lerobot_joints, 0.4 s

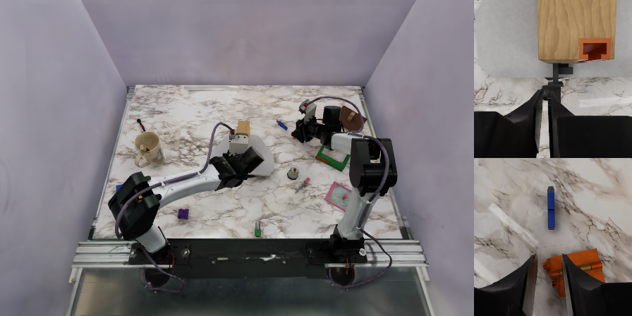R joints 0 113 64 12 -35 -25, 485 -213 46, 64 58 -50, 67 -74 1, 29. L joints -56 92 64 -30 -34 -42, 273 44 103, 70 -4 -71, -7 -100 -1, 6. Camera -162 46 951, 50 -1 -87, -1 -100 1
{"right_j1.pos": 0.3, "right_j2.pos": 113.2, "right_j3.pos": 63.7, "right_j4.pos": 12.3, "right_j5.pos": -35.0, "right_j6.pos": -24.6, "right_grip.pos": 35, "left_j1.pos": -55.7, "left_j2.pos": 92.2, "left_j3.pos": 63.7, "left_j4.pos": -30.4, "left_j5.pos": -33.8, "left_j6.pos": -42.0, "left_grip.pos": 8}

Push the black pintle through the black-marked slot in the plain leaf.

{"right_j1.pos": 0.3, "right_j2.pos": 113.2, "right_j3.pos": 63.7, "right_j4.pos": 12.3, "right_j5.pos": -35.0, "right_j6.pos": -24.6, "right_grip.pos": 36, "left_j1.pos": -54.4, "left_j2.pos": 93.8, "left_j3.pos": 65.1, "left_j4.pos": -29.0, "left_j5.pos": -34.0, "left_j6.pos": -40.6, "left_grip.pos": 0}
